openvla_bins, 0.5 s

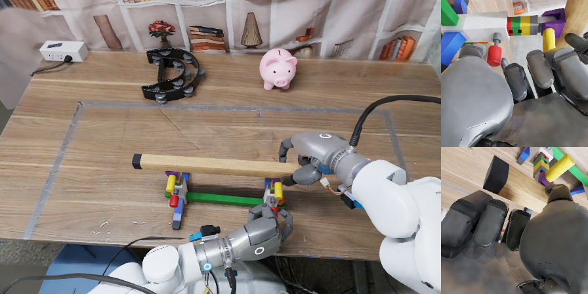R 138 53 649, -25 51 82, -9 83 -54, 27, tips -37 -147 233, -36 -183 234, -9 -140 134, 11 -142 126, 27 -153 114. L 125 158 715, 32 -49 81, 86 -21 -46, 32, tips -41 148 228, -40 188 228, -13 148 138, 9 151 137, 24 157 119. Camera 786, 0 -53 -85

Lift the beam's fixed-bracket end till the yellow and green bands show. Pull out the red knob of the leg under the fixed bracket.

129 131 133 129 123 131 0 128 128 128 128 128 128 128 128 128 128 128 128 128 128 128 128 128 128 128 128 128 92 128 128 128 128 128 128 128 128 128 128 128 128 128 128 128
